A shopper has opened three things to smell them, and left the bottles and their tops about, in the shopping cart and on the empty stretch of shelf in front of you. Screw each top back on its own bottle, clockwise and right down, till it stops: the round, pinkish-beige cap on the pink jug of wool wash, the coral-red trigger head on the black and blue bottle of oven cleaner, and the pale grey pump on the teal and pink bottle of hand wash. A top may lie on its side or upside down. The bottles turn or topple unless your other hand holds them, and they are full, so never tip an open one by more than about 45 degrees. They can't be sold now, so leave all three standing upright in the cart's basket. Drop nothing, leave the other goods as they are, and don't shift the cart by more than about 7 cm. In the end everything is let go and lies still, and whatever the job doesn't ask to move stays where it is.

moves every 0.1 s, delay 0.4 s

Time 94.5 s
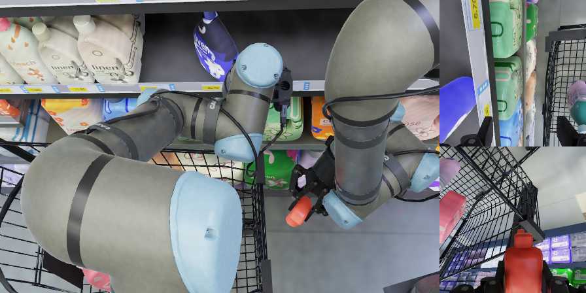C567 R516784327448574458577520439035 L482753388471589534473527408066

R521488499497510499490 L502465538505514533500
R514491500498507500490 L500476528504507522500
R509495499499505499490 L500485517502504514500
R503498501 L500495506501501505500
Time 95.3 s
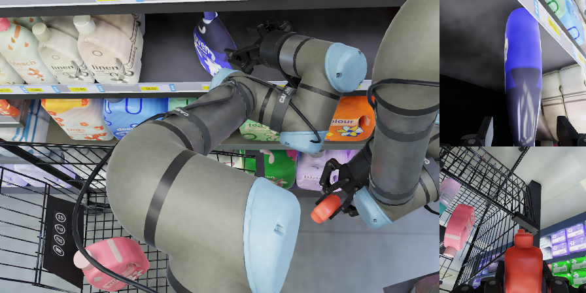C567 R528778326442573464564514425035 L485732408439554558431500427066

hold
L497503502500501500518
L493505504500502500518
L486510509499503500518
L482514511499503500506
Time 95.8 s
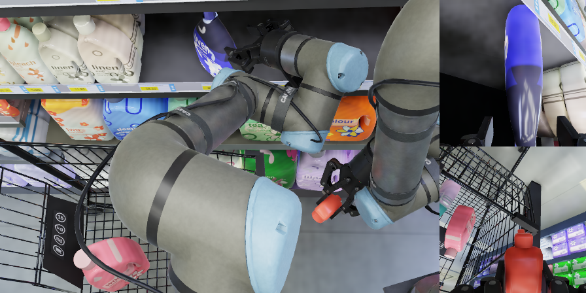C567 R528777326442573464564514425035 L485732408439554558431500427066

L481517515
L482518516
L483517517
L484515516
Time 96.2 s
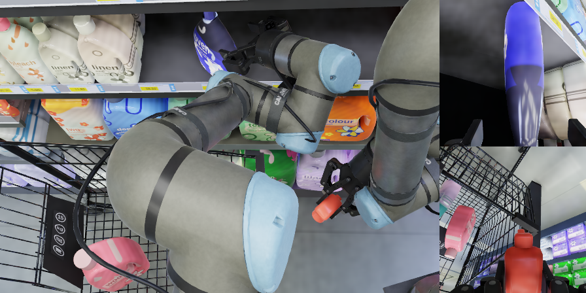C567 R528777326442573464564514425035 L481734411441555559429500430084

L487512513
L489511512
L492508508
L494506506
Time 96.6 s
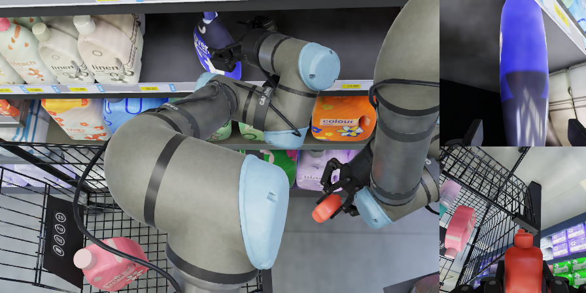C567 R528777326442573464564514425035 L475740417441555560429500430084

L497503503
L499502502
hold
hold
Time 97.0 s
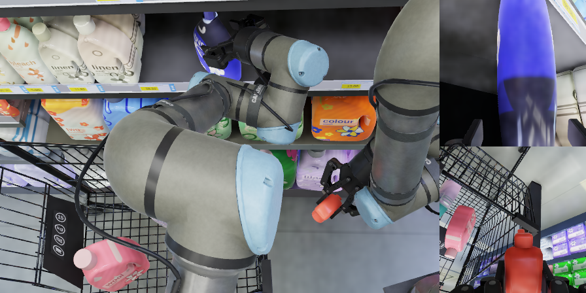C567 R528777326442573464564514425035 L472743420441555560429500430084

L499500500500500500460
L499500500500500500460
L500500500500500500460
L500500500500500500460
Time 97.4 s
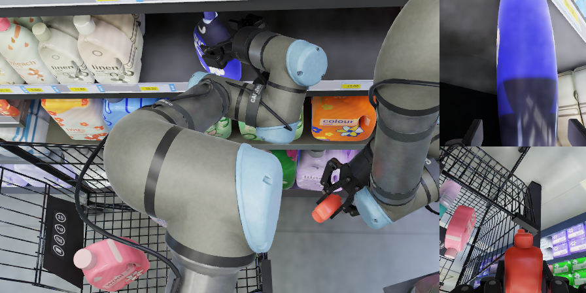C567 R528777326442573464564514425035 L472744420441555560429500430084

L500500500500500500460
L500500500500500500460
L500500500500500500460
L500500500500500500460
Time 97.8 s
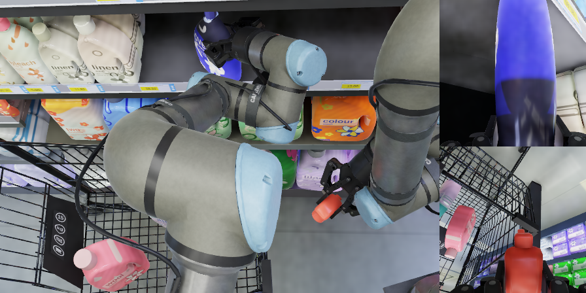C567 R528777326442573464564514425035 L471744420441555560429500430054

hold
hold
hold
hold
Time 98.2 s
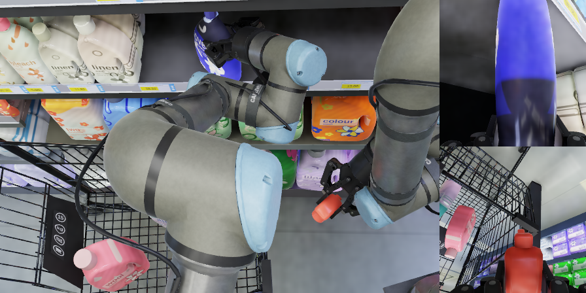C567 R528777326442573464564514425035 L471744420441555560429500430054

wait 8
L500498500
L500495500
L500492501
L500489501
L500490501
L500493501
L500496501
L500497501
L500497501
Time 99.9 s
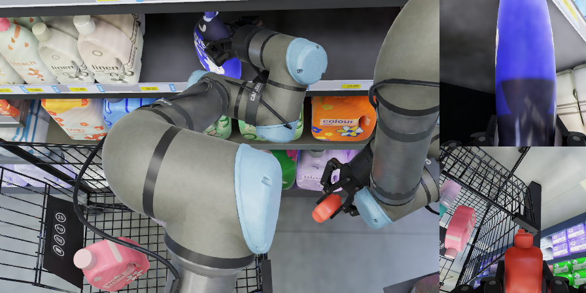C567 R528777326442573464564514425035 L471742420441555559429499430053

L500496501
L500497501
L499497501
hold
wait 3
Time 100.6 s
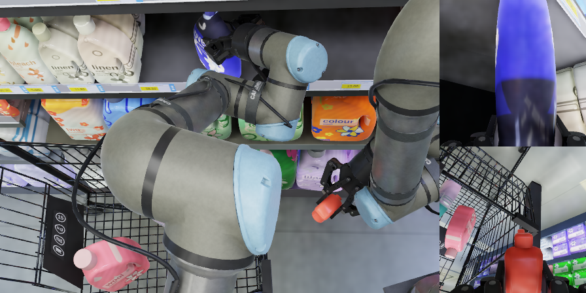C567 R528777326442573464564514425035 L471741420441555560429500430053

L499499499501500499490
L498499499503500498490
L494498498506500495490
L492497497509500493490
L489495493511500490490
L488493490513500489490
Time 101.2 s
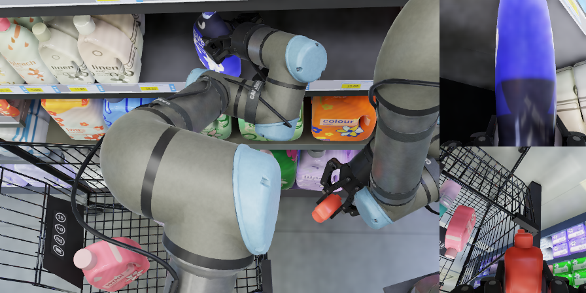C567 R528777326442573464564514425035 L471740420442554560429501430053

L486491486514500489490
L486490484515500489490
L489487481512500491490
L491485478509500492490
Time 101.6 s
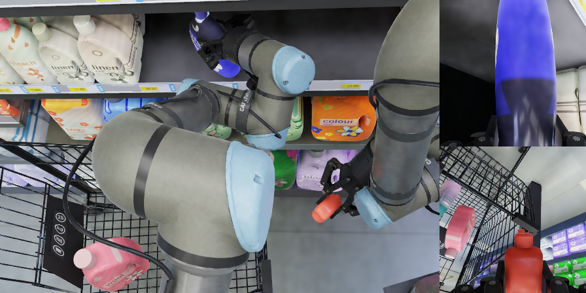C567 R528777326442573464564514425035 L468738418448552567430518431053

L496482477503500497490
L499481477
L504482478494500504490
L507484477491501507490
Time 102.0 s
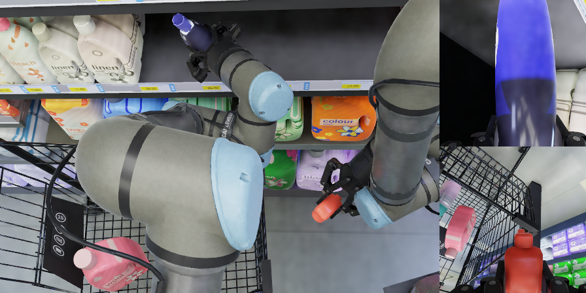C567 R528777326442573464564514425035 L463734412453547575433537436053

L509488475488501509490
L509493472489500509490
L507499470490500508490
L506502469492500506490
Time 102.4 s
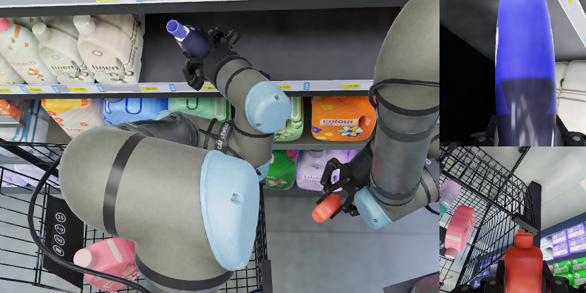C567 R528777326442573464564514425035 L464726403452549572431530434053

L504506470494500505490
L504508470495500504490
L502512467495501504490
L502515464495501503490
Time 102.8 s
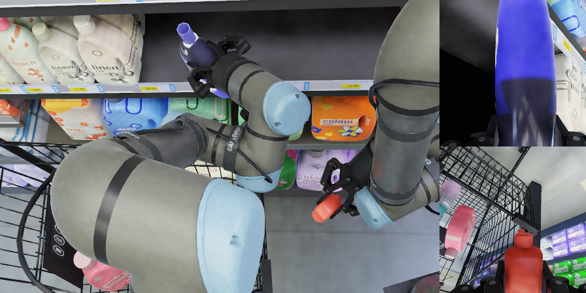C567 R528777326442573464564514425035 L466725392447552567429516431053

R489498498502494499490 L504525469493517505490
R479495497503489497490 L506533477491532505490
R470493496505485496490 L507538487492544505490
R469493496505485495490 L507537492495544502490
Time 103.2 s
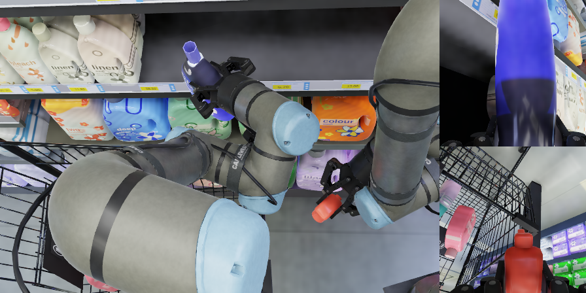C567 R528777326442573464565514425035 L467730380446554565427508432053

R468494494506485495490 L508536494498544501490
R467493494506485495490 L508536492498544500490
R467492493507485495490 L508538489498544501490
R466492493507485494490 L506539485498544501490
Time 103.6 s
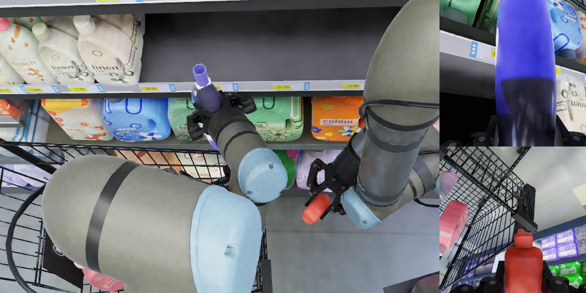C567 R519775325451577460576515436035 L470740376475557578405501469053

R466491492508485494490 L505542479499544501490
R465491492508485494490 L503544475499544501490
R464490491509485494490 L500549468499542500490
R464490491510485494490 L497552464500541499490
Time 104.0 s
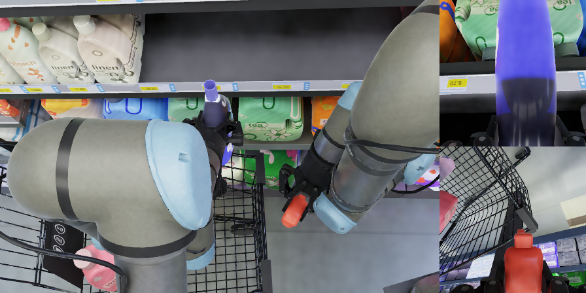C567 R506772322466585459588513455035 L473755371525559576405500532053

R465490490510486494490 L495555459500536497490
R466490490510486494490 L493555459501533497490
R467491490510487493490 L492556457501528497490
R468491490510487494490 L491556456501526497490
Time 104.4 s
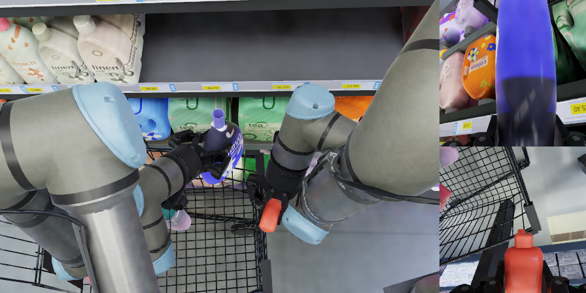C567 R493769319480591464596511474035 L472772360560560553434500575053

R470492490510488494490 L492555454500524498490
R471493490511488495490 L491554453500524498490
R472497491511488494490 L491553451500526498490
R472500491511488494490 L491552450500527497490
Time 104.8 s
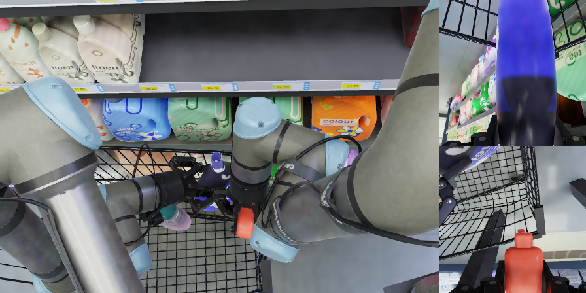C567 R481766316493596473600505492035 L469793345577557528465500594053

R473508491511488494490 L491551449500529495490
R475514491511488494490 L491551448500530493490
R481533493510490495490 L494552454501527491490
R485547494508491495490 L497553459501523490490
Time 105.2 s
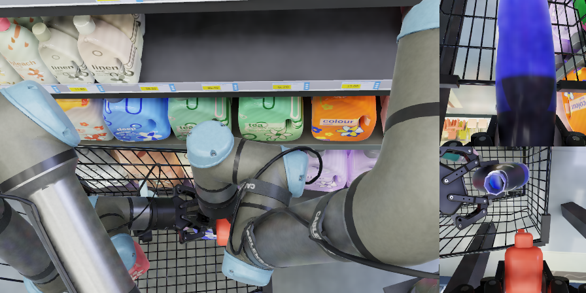C567 R472764313502599485600499505035 L466809330583556505494500600053

R495556497505495497490 L501544476501513493490
R501554498502498498490 L503535488500505496490
R506548500 L505525497
R506543500 L505523498
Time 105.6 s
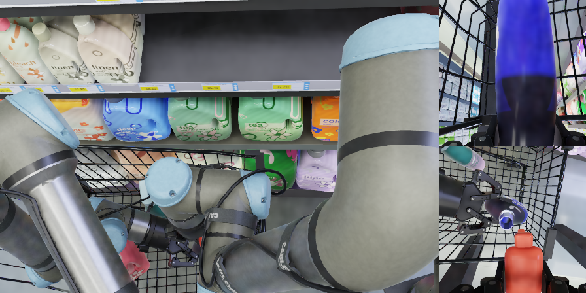C567 R464774310509600498598491517035 L463828313585548477528497596053

R504530500 L504516498
R503521500 L504511498
R501509500 L503505497
R501504500 L503502498
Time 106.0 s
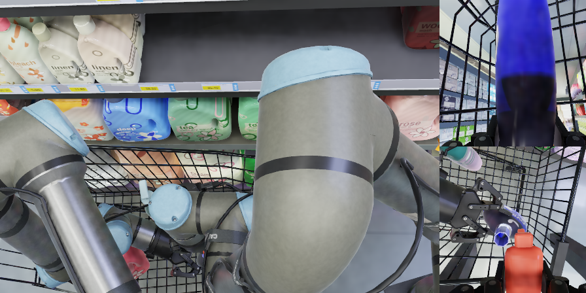C567 R465793310511599500598489519035 L463840311585546473532496595053

L503500497
L502500498
L502500497
L502500497
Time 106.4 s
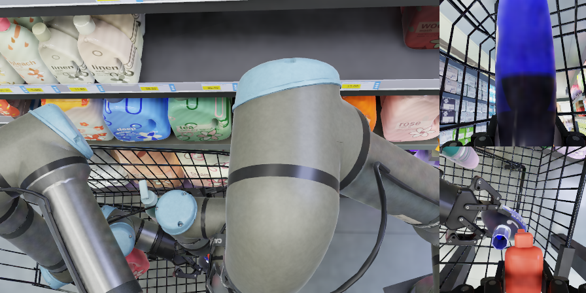C567 R465797310511599500598489519035 L463842311585546473532496595053

L502500498
hold
hold
hold
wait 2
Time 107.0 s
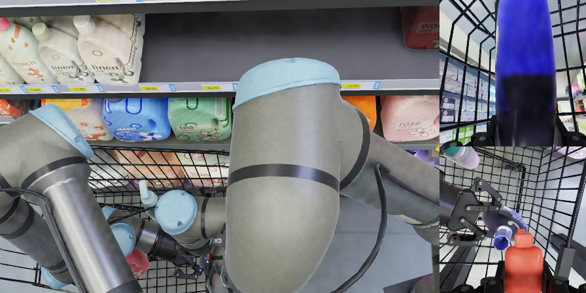C567 R466797310511599500598489519035 L464842310585545473532496595053

L500501500
L500502500
L500503500
L500503501
L500503501
L500502501
L500503501
L500503501
L500503501
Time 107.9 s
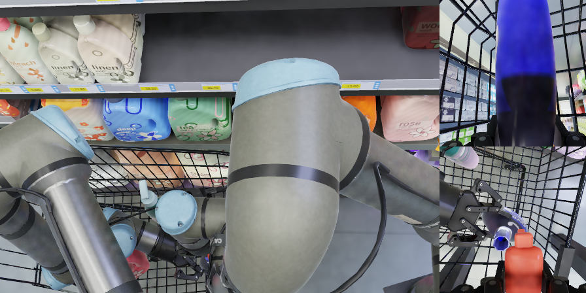C567 R466797310511599500598489519035 L464843310585545473532497595053

L499503501
L499503501
L500503501
L500503501
